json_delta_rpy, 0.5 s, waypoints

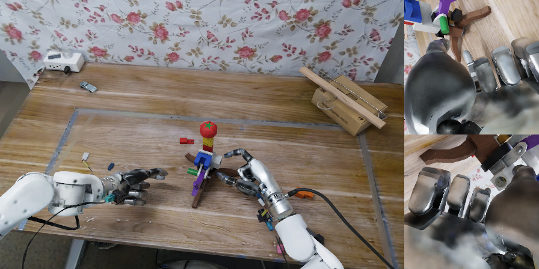R 506 -70 113, 30 95 0, -95 30 0, 52, tips 26 -128 249, 26 -191 248, 29 -143 144, 51 -138 138, 63 -148 117. L 468 101 107, 21 -95 -25, 23 29 -93, 31, tips -44 149 230, -42 189 229, -14 157 133, 6 159 130, 23 168 117. Camera 36 -36 891, 60 4 -80, 6 -100 0

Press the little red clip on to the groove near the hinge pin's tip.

{"right": {"position": {"x": 0.0, "y": 0.1, "z": 0.0}, "rotation": {"roll": 0.0, "pitch": 0.0, "yaw": -0.1}, "grip": 0.57, "index": {"index_x": 0.0, "index_y": 0.1, "index_z": 0.0}}, "left": {"position": {"x": 17.6, "y": 28.2, "z": 7.1}, "rotation": {"roll": 24.0, "pitch": -7.2, "yaw": -22.6}, "grip": 0.40, "thumb": {"thumb_x": -0.5, "thumb_y": -1.0, "thumb_z": 0.3}, "index": {"index_x": -0.8, "index_y": 2.2, "index_z": 0.5}, "middle": {"middle_x": 0.0, "middle_y": 0.1, "middle_z": -0.1}, "ring": {"ring_x": 0.0, "ring_y": -0.1, "ring_z": 0.1}}}
